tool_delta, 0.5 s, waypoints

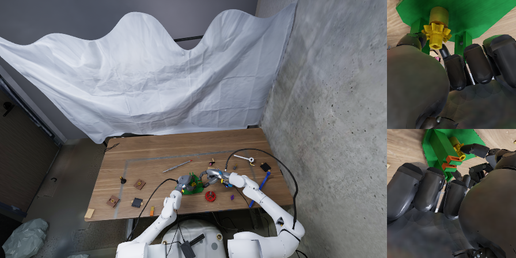R 27 1166 539, -53 77 -37, 28 -25 -93, 51, tips -75 -136 221, -75 -199 222, -31 -144 124, -10 -148 122, 4 -150 111. L -32 1248 572, 45 88 14, -28 -1 96, 25, tips -50 143 225, -48 177 225, -23 143 133, -4 147 129, 11 154 117. Camera 1311, -2 75 67, 100 3 0

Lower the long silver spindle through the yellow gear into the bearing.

R500500500500500500499t500500500i500499500 L497528452501501500502t500501500i500499500
